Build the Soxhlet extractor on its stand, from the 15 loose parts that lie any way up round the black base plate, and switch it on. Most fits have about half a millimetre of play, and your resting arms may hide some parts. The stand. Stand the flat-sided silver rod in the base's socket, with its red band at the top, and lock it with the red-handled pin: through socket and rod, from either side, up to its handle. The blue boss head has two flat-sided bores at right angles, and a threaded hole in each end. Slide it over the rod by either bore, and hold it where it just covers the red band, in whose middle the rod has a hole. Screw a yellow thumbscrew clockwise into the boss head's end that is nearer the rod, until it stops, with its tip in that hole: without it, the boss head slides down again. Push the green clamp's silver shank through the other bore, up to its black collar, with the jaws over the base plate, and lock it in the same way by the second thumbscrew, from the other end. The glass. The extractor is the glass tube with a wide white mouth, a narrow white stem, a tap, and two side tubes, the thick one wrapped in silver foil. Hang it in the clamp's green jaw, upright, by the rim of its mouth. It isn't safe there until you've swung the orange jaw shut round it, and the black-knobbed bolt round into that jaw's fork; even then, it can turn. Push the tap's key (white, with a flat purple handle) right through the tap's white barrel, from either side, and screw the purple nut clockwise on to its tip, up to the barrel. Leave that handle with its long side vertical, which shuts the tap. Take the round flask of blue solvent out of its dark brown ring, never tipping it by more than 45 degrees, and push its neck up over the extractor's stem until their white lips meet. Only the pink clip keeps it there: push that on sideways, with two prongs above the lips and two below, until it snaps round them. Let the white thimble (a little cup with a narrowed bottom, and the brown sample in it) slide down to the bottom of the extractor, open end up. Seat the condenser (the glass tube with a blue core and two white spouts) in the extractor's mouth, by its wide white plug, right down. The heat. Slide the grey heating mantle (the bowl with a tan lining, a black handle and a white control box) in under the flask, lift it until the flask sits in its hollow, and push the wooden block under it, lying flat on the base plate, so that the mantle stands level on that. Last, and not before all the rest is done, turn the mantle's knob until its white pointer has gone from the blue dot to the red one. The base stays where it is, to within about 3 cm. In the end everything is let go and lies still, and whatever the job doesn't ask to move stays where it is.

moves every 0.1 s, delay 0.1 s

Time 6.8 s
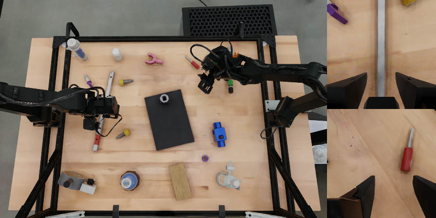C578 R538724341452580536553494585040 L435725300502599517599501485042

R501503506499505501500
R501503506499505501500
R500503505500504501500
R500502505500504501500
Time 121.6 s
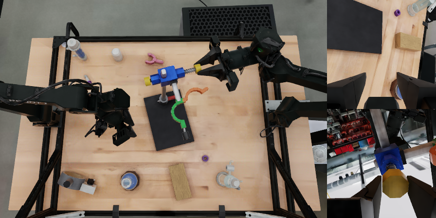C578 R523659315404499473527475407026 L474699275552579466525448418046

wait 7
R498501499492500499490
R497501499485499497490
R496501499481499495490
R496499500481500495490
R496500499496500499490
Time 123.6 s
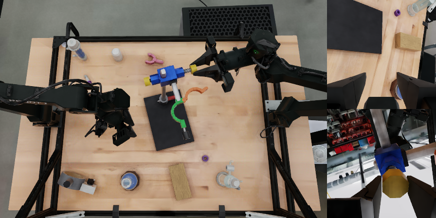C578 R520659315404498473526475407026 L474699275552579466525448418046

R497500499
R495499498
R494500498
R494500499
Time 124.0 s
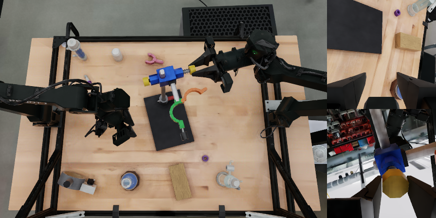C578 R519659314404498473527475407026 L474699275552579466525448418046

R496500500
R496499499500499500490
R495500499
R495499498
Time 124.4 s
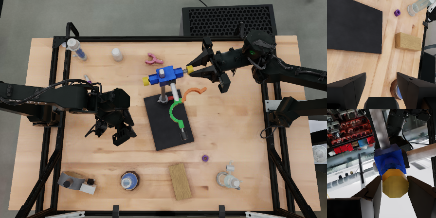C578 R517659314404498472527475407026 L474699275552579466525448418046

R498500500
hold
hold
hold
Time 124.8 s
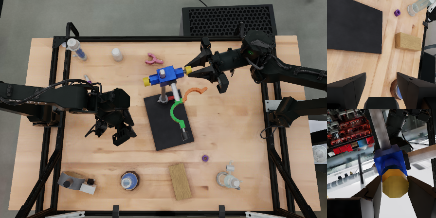C578 R516659314404498472527475407026 L474699275552579466525448418046

hold
R499500499479499494490
R499500500458498488490
R499500500447498485490
R499500499447498485490
R499500500447499486490
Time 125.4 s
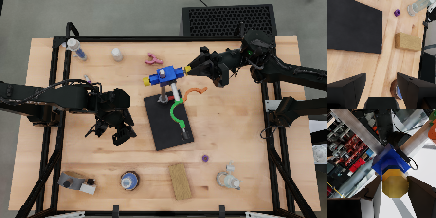C578 R516659314404498472520427435026 L474699275552579466525448418046

R499500500447499486490
R499500500448498486490
R500500500448498486490
R500499500448498486490
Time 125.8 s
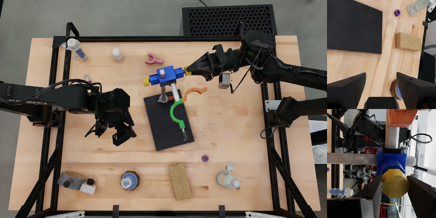C578 R515659314404498474499401511026 L474699275552579466525448418046

R499499500448498486490
R499499500448498486490
R499500500447498486490
R499500500447499486490
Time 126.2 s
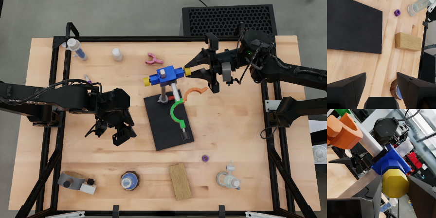C578 R515659314403498474481436574026 L474699275552579466525448418046

R499500499448499486490
R500499499448498486490
R499500500447498486490
R499500500447498486490
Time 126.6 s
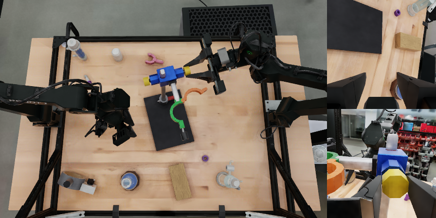C578 R515659315403499475475507597026 L474699275552579466525448418046

R499499500448498486490
R499499500448498485490
R499500500448498485490
R499500500447498486490
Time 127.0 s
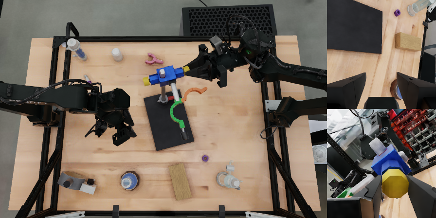C578 R514659315403501474483574566026 L474699275552579466525448418046

R499500500447498486490
R500501501468499491490
R500500499489500497490
hold
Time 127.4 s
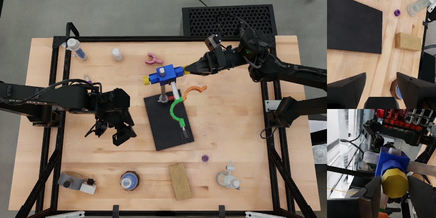C578 R514660315403501474494597524027 L474699275552579466525448418046

hold
hold
hold
R500500500500500500516 L504500496499498500524
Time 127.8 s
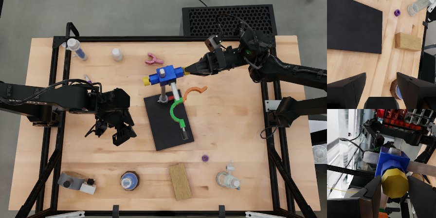C578 R514660315403501474494597525027 L474699275552579466525448418046

R500501500500500500516 L508500491497496500524
R500500500500500500514 L510500490496495499514
R502499501 L511500491496495499500
R505499502 L511501491495494500500
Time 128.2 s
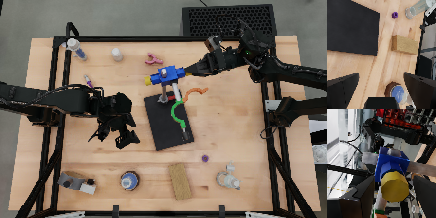C578 R514660314403501474494597524041 L477699271554577466528445421069

R509500503 L512501491495493501500
R513501504 L513501492495492501500
R513500504 L512501492495492501500
R513501504 L512501492494492501500
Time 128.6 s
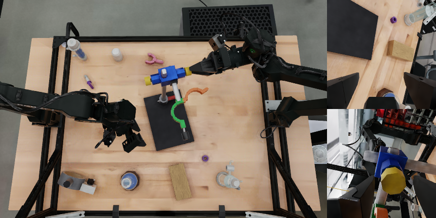C578 R519660316403501474494597525041 L482700268557575466537440429069

R513500504 L512501493494492501500
R513500504 L512501493494492501500
R513500504 L512502493494492501500
R513501504 L513502492494491501500
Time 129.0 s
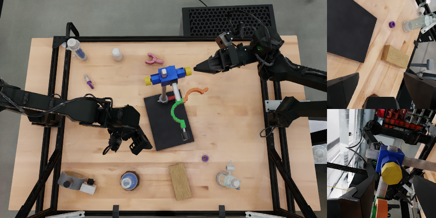C578 R523660317403500474494597524041 L486701265559573466544435438069

R513501503 L513502493494491501500
R507500502 L513502493493491501500
R503500501 L513503493493491502500
L512503494493491502500
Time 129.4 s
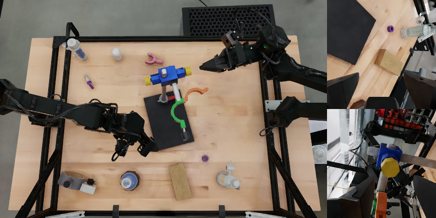C578 R527660318404500474494597524041 L491702262562571468553431450069

L512503494493490502500
L513504494493490502500
L513503494493490501500
L513504494493490501500
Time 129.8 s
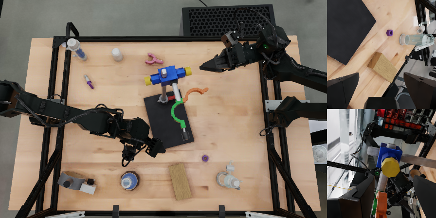C578 R527660318404500474494597524041 L496704259565570470561428466069

L512505493492490502500
L512504494492491502500
L512504494492490501500
L513504494492490501500
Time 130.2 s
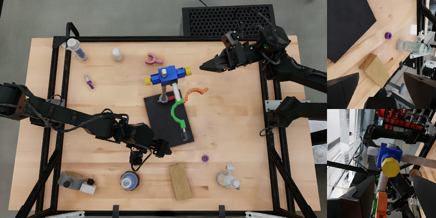C578 R527660318404500474494597524041 L501706257567568471566427482069

L512505494492490501500
L512504494492490501500
L512505494491490501500
L512505494491491501500
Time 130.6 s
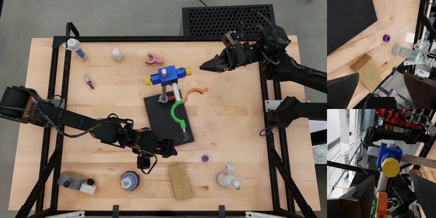C578 R527660318404500474494597524041 L505709255571566474568427500069

L512505493491491501500
L512505494492490501500
L511506494492490501500
L512505494491490501500
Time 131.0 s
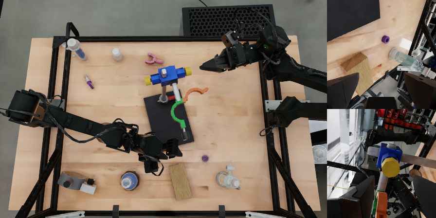C578 R527660318404500474494597524041 L509711252573564475568429515069

L513505494491490500500
L512505494491491500500
L511504493491492500500
L512504493490491500500
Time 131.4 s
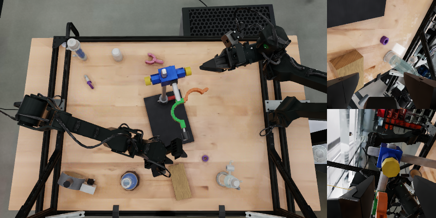C578 R527660318404500474494597524041 L514713250575562477566432533069

L512505495491491500500
L512505494490491500500
L513504493490491500500
L512504493490492500500
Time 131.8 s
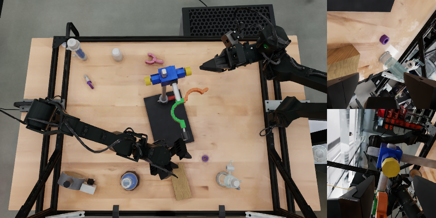C578 R527660318404500474494597524041 L519716247578558479560438551069

L512504493490492499500
L512504493490492499500
L512504493490492499500
L512502493490492499500
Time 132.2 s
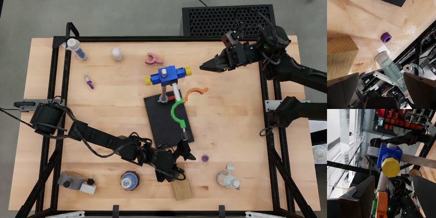C578 R527660318404500474494597524041 L523718245581555480553445564069

L513502493490492499500
L512502494490492498500
L512502492490493498500
L513502492489494498500
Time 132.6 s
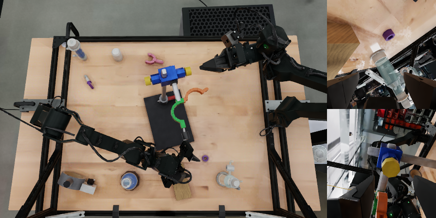C578 R527660318404500474494597524041 L528719241584551482544454577069

L513501493489494498500
L512501493489494498500
L513500492489494497500
L513500492490494497500
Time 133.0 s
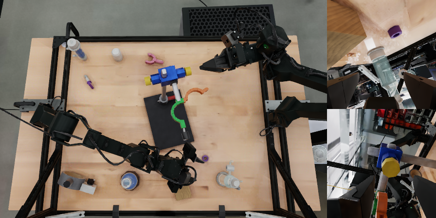C578 R527660318404500474494597524041 L533720238587545482535465587069

L513499494490494497500
L514498494490495497500
L513499494490495497500
L512499494490495497500
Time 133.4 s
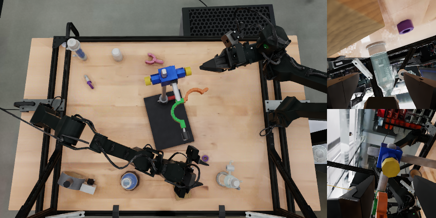C578 R527660318404500474494597524041 L539720236590539483527476593069

L512498495491496497500
L511498495492497498500
L509498495493498498500
L508499497494498498500
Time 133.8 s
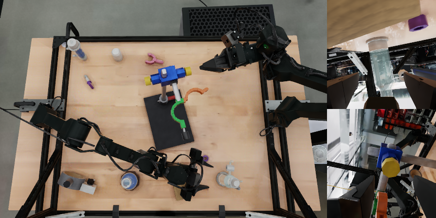C578 R527660318404500474494597524041 L542720234592535484523485596069

L508499498495498498500
L507498498495498498500
L507498498495498498500
L506499498496498498500
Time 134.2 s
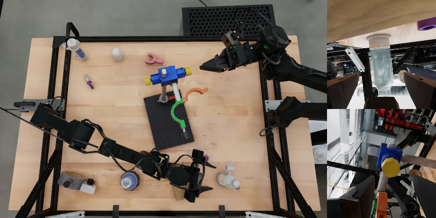C578 R527660318404500474494597524041 L546720233594531484519492598069

L505498498497499499500
L504498499497499499500
L504499498497499499500
L505500498
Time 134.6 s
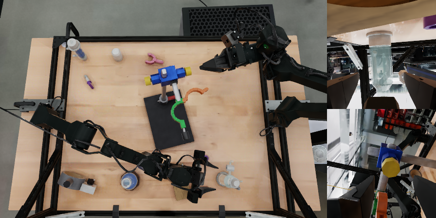C578 R527660318404500474494597524041 L548719232594529484518496598069

L506499499498499499500
L505500499498499499500
L505500498497499499500
L505500498
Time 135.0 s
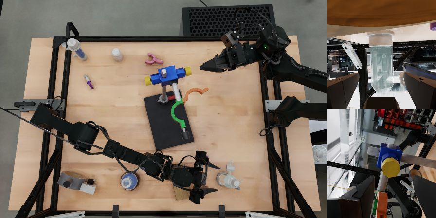C578 R527660318404500474494597524041 L550719232595527485516498599069

L505500499498500499500
L505500499498499498500
L504500499
L502499499
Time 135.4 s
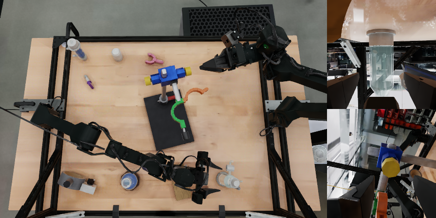C578 R527660318404500474494597524041 L551720231595526485516500599069

hold
hold
hold
L504502500
L507504499
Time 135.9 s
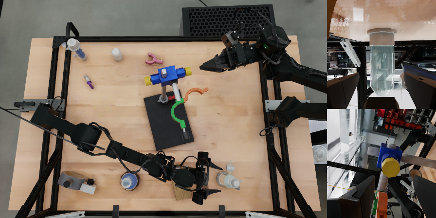C578 R527660318404500474494597524041 L552720231596525485515500599069

L508505499
L507506498
L506503499
L506502500
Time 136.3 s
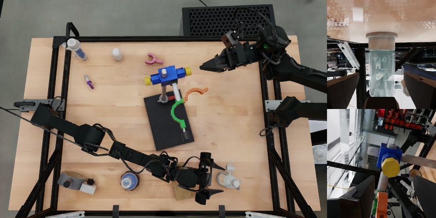C578 R527660318404500474494597524041 L555722231596525485515500599069

L505503500
L505503499
L504503498
L504503499
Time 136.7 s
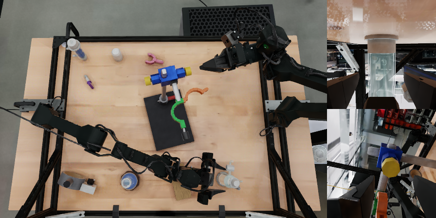C578 R527660318404500474494597524041 L557723230596525485515500599069

L504502500
L504502499
L504502500
L504502499
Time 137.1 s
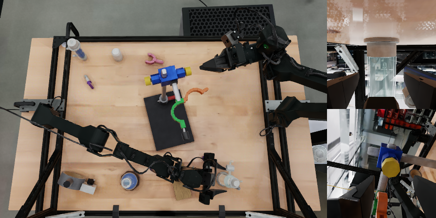C578 R527660318404500474494597524041 L558724230596525485515501599069

L504502498
L504502499
L504502499
L504502500
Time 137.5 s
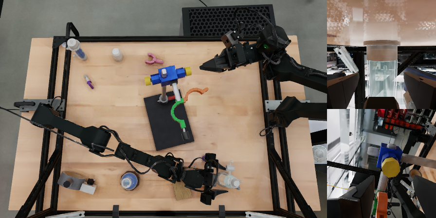C578 R527660318404500474494597524041 L560725230596525485515501599069

L504502499
L502501500
hold
hold
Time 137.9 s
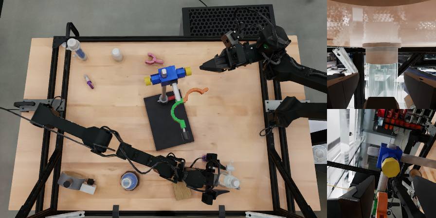C578 R527660318404500474494597524041 L561726230596525485515501599069

hold
hold
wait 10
R503498496497501498500 L500500500499500500460
R505495491493502496500 L501499501499500500460
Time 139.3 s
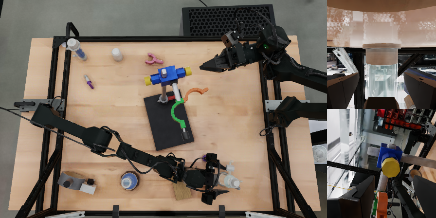C578 R528659318403500474494597524041 L561726230596525485515501599057

R506495489491502496500 L500500500500500500460
R506496489492502496500 L500500501500500500460
R507497488493502496500 L500501500500500500460
R507498489493502496500 L500500499499500500460
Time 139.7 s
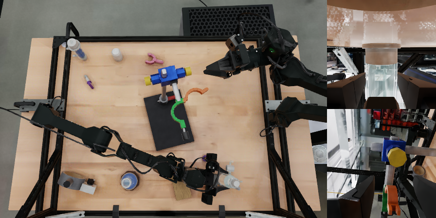C578 R530658313403504477501599512041 L561726230596525485515501599046

R507499489494502496500 L500493501
R507500488495502496500 L499488500
R506501489495502497500 L499485501
R506501489496501497500 L499486506495496499490
